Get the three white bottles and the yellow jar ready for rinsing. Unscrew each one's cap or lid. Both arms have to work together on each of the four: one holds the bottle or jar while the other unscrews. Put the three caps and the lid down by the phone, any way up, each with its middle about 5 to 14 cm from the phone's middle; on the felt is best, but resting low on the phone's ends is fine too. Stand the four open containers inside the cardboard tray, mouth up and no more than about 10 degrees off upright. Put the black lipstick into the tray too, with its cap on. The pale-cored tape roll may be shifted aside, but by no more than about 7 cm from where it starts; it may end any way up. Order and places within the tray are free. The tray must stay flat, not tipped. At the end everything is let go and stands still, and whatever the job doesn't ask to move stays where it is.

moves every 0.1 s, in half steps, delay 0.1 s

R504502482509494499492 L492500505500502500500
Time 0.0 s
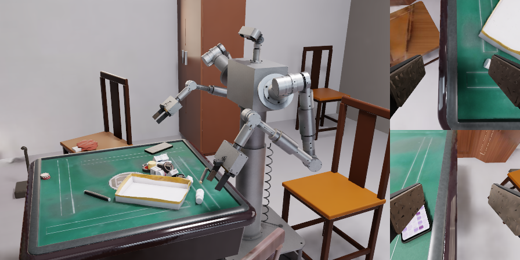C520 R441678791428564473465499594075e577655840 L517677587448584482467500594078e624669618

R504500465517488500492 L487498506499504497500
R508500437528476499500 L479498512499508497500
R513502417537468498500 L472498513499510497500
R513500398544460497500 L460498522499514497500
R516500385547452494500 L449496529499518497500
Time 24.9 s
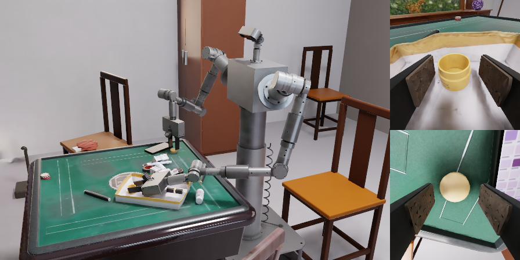C520 R470702752500600501436499577053e508671816 L430702632409532527529501596053e587670603

R489398464490530498500 L560436481492502469500
R484396439485556499500 L555426484487504453500
R479406418481572495500 L544428497499496451500
R475416404476584491500 L537438509511488453500
R476420402475586487500 L526460539533470455500
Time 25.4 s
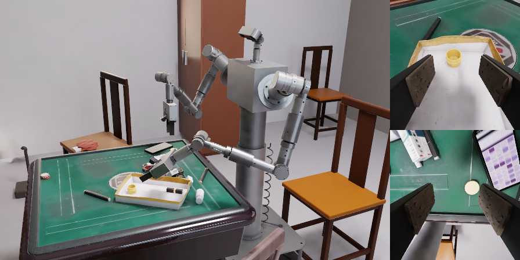C520 R465676735500599486487514598053e503667793 L445686629429566524524491597053e584669604

R478420403476584483500 L519480566552452455500
R479426410479576482500 L517492583559442455500
R482432419480568480500 L514496584559434453500
R487452442485546484500 L514498586556430452500
R493468461491528490500 L514496586553430453500
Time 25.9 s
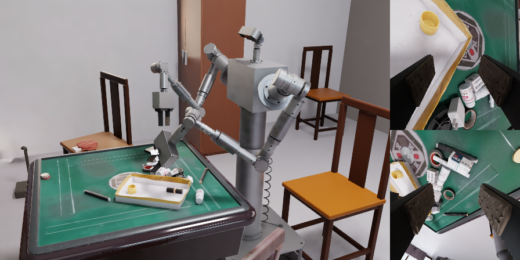C520 R459657713500594467556527578053e505658769 L450684651449581528447445565053e568669625

R496484482496514494500e484494496 L515496588549428452500e457482565
R500496494e483502511 L509498552525460473500e472488507
L508498548523462472500
Re496502505 L507502532520466475500e480490510
L509496552520458473500e475486516
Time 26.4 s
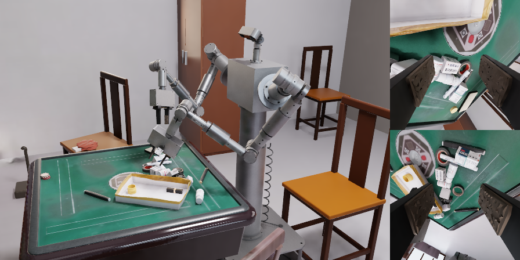C520 R459656711501594466560527576053e504656767 L453684666462587531412456517053e560665636

Re494502504 L506500530514462478500e482490508
Re496502505 L501496515504496495500e491496484
L507502532517464476500
Re494502504 L507502532515464476500e483490511
Re494502504 L502496518504496495500e488496474
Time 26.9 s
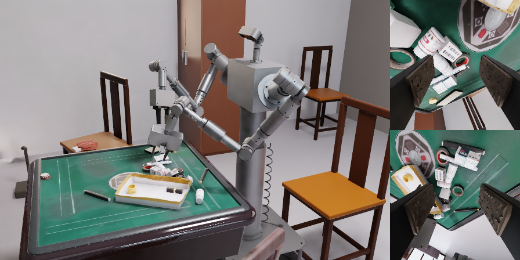C520 R459656711501594466560527576053e503656768 L455684674469589533405471490053e555663638

L505502527509466480500
Re496502505 L507504528510466478500e485490507
L508498548513462475500e477486511
L507514541515450469500
Re494502506 L505510527507480486500e492494499
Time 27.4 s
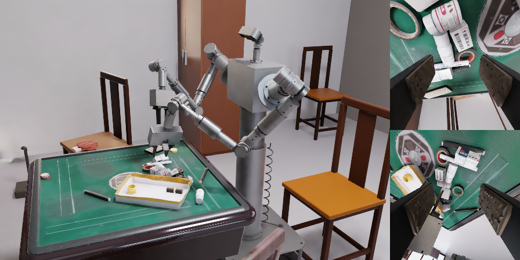C520 R459656711501594466560527576053e502657769 L457686683478592534411495455053e552661638

L505516521505482487500e493498489
L502530511503484491500
L501536503
L503522499
Re490502509 L501506498e497500484
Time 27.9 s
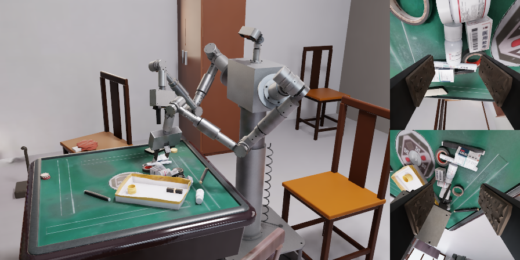C520 R459656711501594466560527576053e502657769 L457692684480592534414501448053e552661638

Re490502509 Le495500483
hold
hold
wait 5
L497510509500500500495
L493520519500500500495
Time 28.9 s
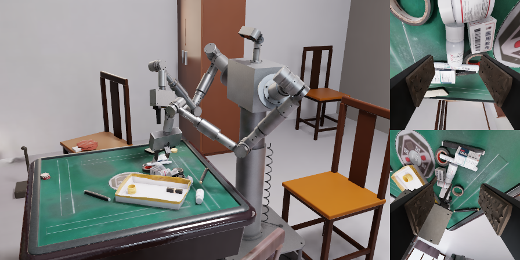C520 R459656711501594466560527576053e501657770 L457693685480592534414500448050e551661637

L487534531
L483546543e491494497
L490546528e496498488
L498546512
L509532503
